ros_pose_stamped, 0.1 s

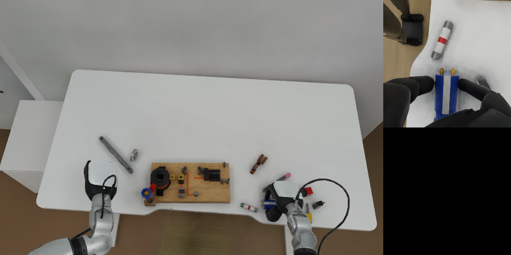R 292 -297 28, -1 27 -96, 100 2 0, 31, tips -10 88 192, -12 136 195, -17 98 120, -37 101 116, -58 103 121. L 335 250 168, 34 36 -87, 94 -17 29, 47, tips -6 72 201, -4 135 206, 5 92 124, 26 97 121, 46 101 126. Camera -3 -30 1193, 45 0 -89, 0 -100 0
right_pose: {position: {x: 0.2925, y: -0.2965, z: 0.0282}, orientation: {x: -0.694, y: -0.707, z: -0.093, w: 0.096}}
right_gripper: {position: 0.0312}
right_thumb: {thumb_x: -0.0104, thumb_y: 0.0876, thumb_z: 0.1921}
right_index: {index_x: -0.0117, index_y: 0.1356, index_z: 0.1951}
right_middle: {middle_x: -0.0169, middle_y: 0.0979, middle_z: 0.1202}
right_ring: {ring_x: -0.0375, ring_y: 0.1009, ring_z: 0.1162}
right_little: {little_x: -0.0579, little_y: 0.1028, little_z: 0.1206}
left_pose: {position: {x: 0.3346, y: 0.2504, z: 0.1681}, orientation: {x: -0.721, y: -0.644, z: -0.255, w: 0.025}}
left_gripper: {position: 0.0474}
left_thumb: {thumb_x: -0.0056, thumb_y: 0.0723, thumb_z: 0.2012}
left_index: {index_x: -0.0043, index_y: 0.1347, index_z: 0.2058}
left_middle: {middle_x: 0.0052, middle_y: 0.0919, middle_z: 0.1244}
left_ring: {ring_x: 0.0255, ring_y: 0.0974, ring_z: 0.1213}
left_little: {little_x: 0.0455, little_y: 0.1006, little_z: 0.1259}

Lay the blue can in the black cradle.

right_pose: {position: {x: 0.2898, y: -0.2948, z: 0.0259}, orientation: {x: -0.693, y: -0.709, z: -0.089, w: 0.101}}
right_gripper: {position: 0.0005}
right_index: {index_x: -0.0117, index_y: 0.1354, index_z: 0.1950}
left_pose: {position: {x: 0.3347, y: 0.2506, z: 0.1682}, orientation: {x: -0.721, y: -0.643, z: -0.255, w: 0.025}}
left_gripper: {position: 0.0532}
left_thumb: {thumb_x: -0.0056, thumb_y: 0.0725, thumb_z: 0.2011}
